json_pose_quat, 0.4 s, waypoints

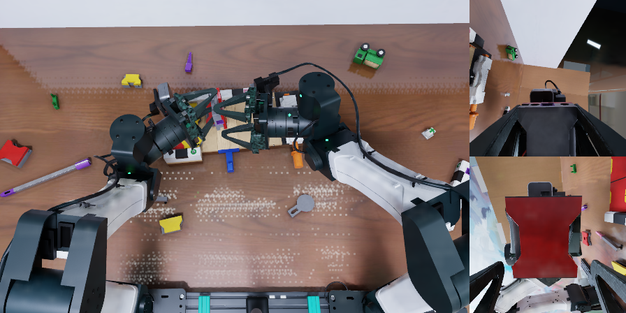R 341 67 223, 7 99 -12, -13 -11 -99, 86. L 391 88 216, 63 -77 0, 13 10 99, 52. Camera 54 30 794, 35 2 -93, 0 -100 -2
{"right": {"position": [0.341, 0.067, 0.223], "rotation": [0.663, -0.745, 0.071, 0.017], "gripper": 0.086}, "left": {"position": [0.391, 0.088, 0.216], "rotation": [0.682, 0.645, 0.293, 0.182], "gripper": 0.052}}

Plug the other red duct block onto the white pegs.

{"right": {"position": [0.342, 0.071, 0.225], "rotation": [0.665, -0.743, 0.076, 0.014]}, "left": {"rotation": [0.679, 0.647, 0.294, 0.184], "gripper": 0.011}}
